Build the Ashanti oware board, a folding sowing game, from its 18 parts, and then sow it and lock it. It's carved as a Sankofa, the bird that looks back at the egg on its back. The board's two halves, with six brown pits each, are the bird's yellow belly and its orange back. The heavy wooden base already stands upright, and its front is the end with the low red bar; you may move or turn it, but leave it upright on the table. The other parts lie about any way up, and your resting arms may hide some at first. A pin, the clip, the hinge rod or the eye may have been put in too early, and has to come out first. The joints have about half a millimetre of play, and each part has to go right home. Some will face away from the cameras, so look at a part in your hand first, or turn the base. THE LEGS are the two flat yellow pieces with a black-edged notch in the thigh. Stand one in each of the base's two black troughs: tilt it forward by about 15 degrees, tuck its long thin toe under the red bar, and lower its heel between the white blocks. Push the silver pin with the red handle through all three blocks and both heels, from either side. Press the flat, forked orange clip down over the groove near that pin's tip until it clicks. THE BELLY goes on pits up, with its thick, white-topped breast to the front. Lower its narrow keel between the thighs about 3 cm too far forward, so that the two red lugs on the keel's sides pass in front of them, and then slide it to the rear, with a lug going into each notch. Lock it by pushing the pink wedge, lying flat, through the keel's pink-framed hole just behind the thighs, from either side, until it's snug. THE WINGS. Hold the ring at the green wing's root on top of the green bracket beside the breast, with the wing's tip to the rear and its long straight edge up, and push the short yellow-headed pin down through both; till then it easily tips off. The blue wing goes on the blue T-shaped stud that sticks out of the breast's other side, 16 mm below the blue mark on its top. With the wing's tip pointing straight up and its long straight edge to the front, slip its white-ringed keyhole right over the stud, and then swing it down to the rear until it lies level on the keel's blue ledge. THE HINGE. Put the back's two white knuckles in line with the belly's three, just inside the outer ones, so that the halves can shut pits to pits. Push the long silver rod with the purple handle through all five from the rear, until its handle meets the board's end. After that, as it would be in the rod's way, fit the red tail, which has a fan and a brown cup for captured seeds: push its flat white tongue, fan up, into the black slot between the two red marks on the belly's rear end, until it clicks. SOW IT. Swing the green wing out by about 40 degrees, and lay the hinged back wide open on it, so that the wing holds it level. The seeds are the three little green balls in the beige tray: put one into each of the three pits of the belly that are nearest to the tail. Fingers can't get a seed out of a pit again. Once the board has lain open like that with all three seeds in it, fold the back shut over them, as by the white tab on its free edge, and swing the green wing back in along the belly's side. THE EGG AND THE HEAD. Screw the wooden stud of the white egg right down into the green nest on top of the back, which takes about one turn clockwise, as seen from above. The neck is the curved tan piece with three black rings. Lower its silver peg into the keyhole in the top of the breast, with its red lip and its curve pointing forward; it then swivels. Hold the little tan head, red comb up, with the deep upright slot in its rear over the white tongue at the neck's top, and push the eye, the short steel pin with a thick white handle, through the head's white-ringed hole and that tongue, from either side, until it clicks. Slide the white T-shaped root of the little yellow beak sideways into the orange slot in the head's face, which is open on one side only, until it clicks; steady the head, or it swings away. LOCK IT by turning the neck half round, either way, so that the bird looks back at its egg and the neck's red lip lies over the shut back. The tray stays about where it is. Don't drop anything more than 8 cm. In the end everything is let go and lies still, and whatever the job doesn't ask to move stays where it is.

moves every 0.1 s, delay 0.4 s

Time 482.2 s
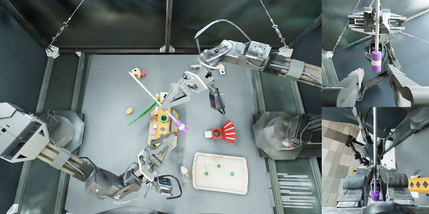C571 R500625293427527438494589546005 L510634277573473563505411455036

L505498502
L505498503
L506498504
L506498503
